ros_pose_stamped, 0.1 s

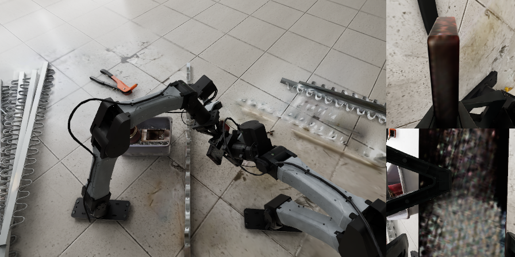R 215 -105 140, 44 63 -64, -17 -64 -75, 83. L 272 -101 144, -20 -62 -76, -18 -74 65, 15. Camera -171 -26 828, 56 2 -83, 6 -100 1
right_pose: {position: {x: 0.2150, y: -0.1051, z: 0.1398}, orientation: {x: -0.890, y: 0.171, z: -0.170, w: 0.386}}
right_gripper: {position: 0.0834}
left_pose: {position: {x: 0.2716, y: -0.1006, z: 0.1441}, orientation: {x: 0.930, y: -0.119, z: -0.062, w: 0.343}}
left_gripper: {position: 0.0154}

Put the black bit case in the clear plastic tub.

right_pose: {position: {x: 0.2074, y: -0.1138, z: 0.1437}, orientation: {x: -0.894, y: 0.175, z: -0.163, w: 0.380}}
right_gripper: {position: 0.0838}
left_pose: {position: {x: 0.2715, y: -0.1007, z: 0.1491}, orientation: {x: 0.928, y: -0.119, z: -0.059, w: 0.349}}
left_gripper: {position: 0.0004}
